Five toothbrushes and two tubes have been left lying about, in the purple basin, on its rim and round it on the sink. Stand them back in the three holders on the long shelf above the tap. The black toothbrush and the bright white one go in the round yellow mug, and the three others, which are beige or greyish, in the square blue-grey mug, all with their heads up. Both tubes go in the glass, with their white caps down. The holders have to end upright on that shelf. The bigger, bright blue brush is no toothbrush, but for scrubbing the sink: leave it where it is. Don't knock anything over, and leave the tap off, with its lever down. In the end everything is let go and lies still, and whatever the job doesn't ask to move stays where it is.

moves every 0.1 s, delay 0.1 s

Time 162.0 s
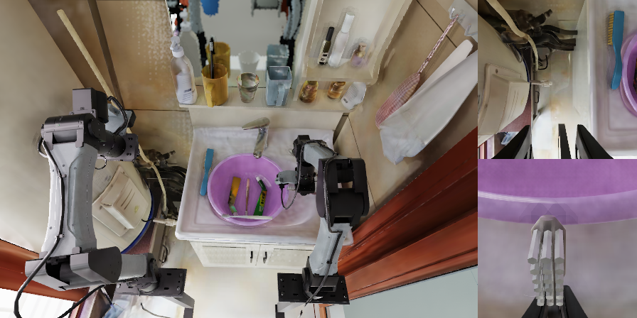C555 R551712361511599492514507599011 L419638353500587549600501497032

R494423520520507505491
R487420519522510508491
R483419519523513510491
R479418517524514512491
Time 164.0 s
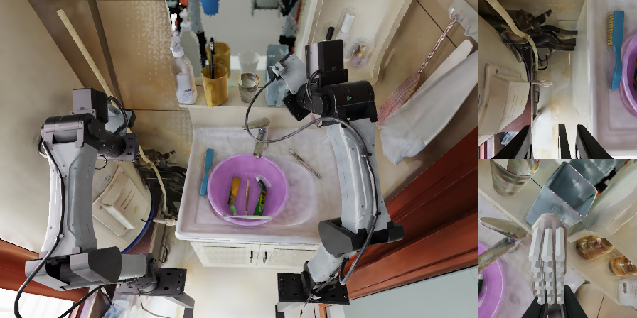C555 R529604380490559580578455543011 L419638353500587549600501497032

R490445508520514519491
R492450510520514519491
R493453511519514519491
R495458514518514519491
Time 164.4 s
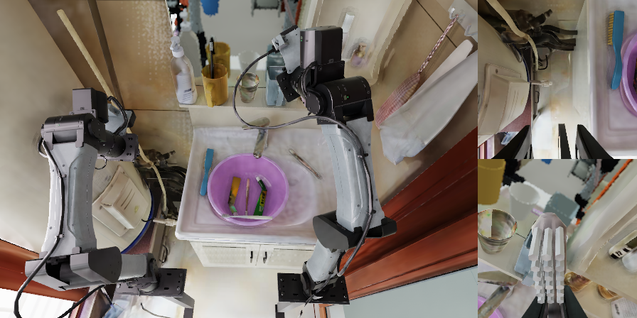C555 R525588384492539592589461524011 L419638353500587549600501497032

R496461517518514520491
R498469522517514520491
R500475526516513520491
R503485531514513519491
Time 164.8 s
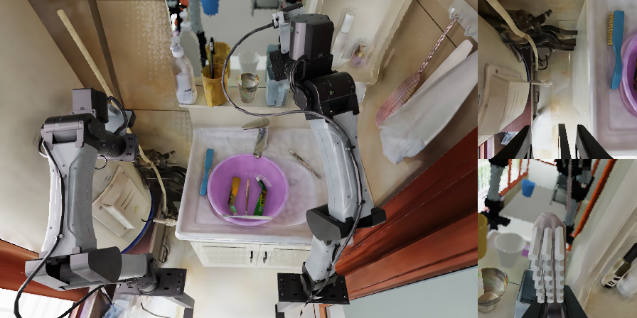C555 R524577393499519598597475506011 L419638353500587549600501497032

R504496532511511517491
R503504525506508513491
R504507520504507511491
R505502517505506510491
